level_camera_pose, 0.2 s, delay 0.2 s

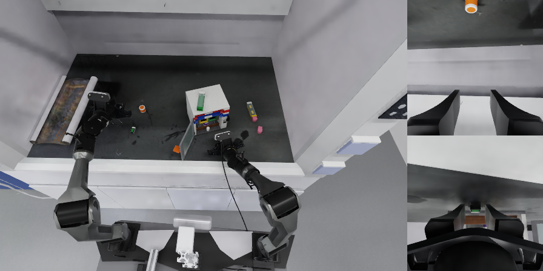R 89 922 508, -23 61 76, -96 0 -29, 29. L -342 715 576, 15 41 90, -99 0 16, 37. Camera 940, 1 86 51, 100 -1 0
R522731377477561576404500471029 L415679394515541590401500516037

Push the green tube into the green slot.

R522717376469556577406495466030 L415679394515541590401501516038
